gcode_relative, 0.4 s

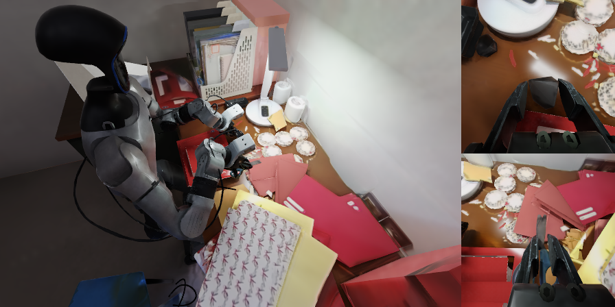R 315 -101 106, 73 1 -69, 4 -100 3, 13. L 341 112 40, 61 18 -77, 23 -97 -4, 45. Camera 150 -427 647, 18 57 -80, 95 -30 0

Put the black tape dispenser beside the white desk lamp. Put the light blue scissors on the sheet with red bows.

T1 G91 G1 X-8.9 Y-21.1 Z4.0 A0.3 B-0.2 C-1.4 S0.0
T2 G91 G1 X7.1 Y-15.7 Z-7.9 A0.1 B-0.1 C-0.2 S0.0
